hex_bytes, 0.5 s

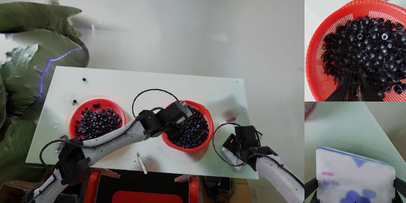R 391 871 191, 25 91 32, 78 0 -62, 87. L 114 795 285, 47 81 35, 56 3 -83, 11. Camera 909, 1 90 43, 100 -1 0

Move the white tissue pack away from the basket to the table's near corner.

8067FC80680A7FB8053817AE84D94A7DF830848FFF
